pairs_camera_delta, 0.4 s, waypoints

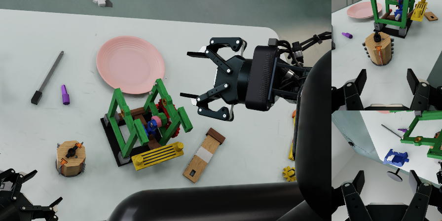R 41 -66 670, -81 -16 57, -18 98 2, 72. L -249 160 759, 36 -25 90, 70 71 -8, 75. Camera 857, 27 -45 -85

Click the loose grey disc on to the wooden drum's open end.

R: position x=+0 y=+0 z=+0 grip=+1 | L: position x=-10 y=+4 z=+4 rotation rx=-4.0 ry=-2.1 rz=+16.3 grip=+12
